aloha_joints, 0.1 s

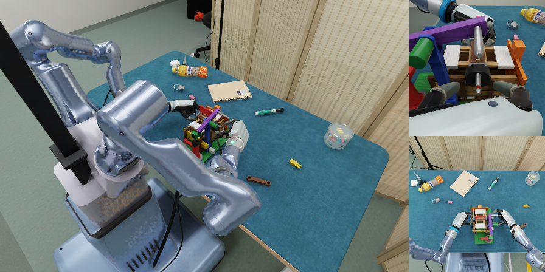R joints 12 -98 43 -86 -93 21 22, 398 -119 112, -3 91 -41, 100 3 0, 47, tips -6 63 135, -4 131 142, -12 86 85, -30 85 81, -49 91 78. L joints -62 -109 8 -79 39 76 -18, 395 13 72, 3 -87 -50, 100 4 0, 0, tips -8 84 129, -6 110 137, 5 86 86, 23 87 81, 41 93 79. Camera -130 -521 780, 49 47 -73, 68 -73 0
[-1.088, -1.899, 0.147, -1.382, 0.673, 1.327, -0.321, 0.00, -0.008, 0.084, 0.129, -0.006, 0.110, 0.137, 0.005, 0.086, 0.086, 0.023, 0.087, 0.081, 0.041, 0.093, 0.079, 0.202, -1.708, 0.750, -1.495, -1.631, 0.365, 0.389, 0.47, -0.006, 0.063, 0.135, -0.004, 0.131, 0.142, -0.012, 0.086, 0.085, -0.030, 0.085, 0.081, -0.049, 0.091, 0.078]

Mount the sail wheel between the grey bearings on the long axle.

[-1.088, -1.899, 0.147, -1.382, 0.673, 1.327, -0.321, 0.00, -0.008, 0.084, 0.129, -0.006, 0.110, 0.137, 0.005, 0.086, 0.086, 0.023, 0.087, 0.081, 0.041, 0.093, 0.079, 0.198, -1.701, 0.745, -1.496, -1.642, 0.374, 0.401, 0.53, -0.006, 0.063, 0.135, -0.004, 0.130, 0.142, -0.012, 0.086, 0.085, -0.030, 0.085, 0.081, -0.049, 0.091, 0.078]
